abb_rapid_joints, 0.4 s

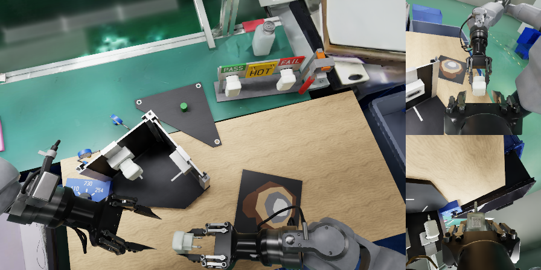R joints 25 44 -71 115 -95 16 29, 289 144 149, -23 90 -38, -95 -12 30, 39. L joints 61 28 -15 -111 -85 7 71, 305 204 212, -7 -82 -57, -94 -14 31, 57. Camera 363 114 768, 28 7 -96, 23 -97 0
T_ROB_R: MoveAbsJ [24.8,44.5,-71.0,115.4,-95.3,16.0,29.0], vmax, fine, tool0;
T_ROB_R: g_MoveTo 39.2;
T_ROB_L: MoveAbsJ [60.9,28.0,-15.4,-110.7,-84.7,6.5,71.3], vmax, fine, tool0;
T_ROB_L: g_MoveTo 57.4;

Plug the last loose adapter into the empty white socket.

T_ROB_R: MoveAbsJ [24.2,45.4,-70.9,113.6,-96.8,13.9,31.5], vmax, fine, tool0;
T_ROB_R: g_MoveTo 0.0;
T_ROB_L: MoveAbsJ [61.2,28.6,-15.3,-110.7,-85.0,6.0,71.2], vmax, fine, tool0;
T_ROB_L: g_MoveTo 57.9;
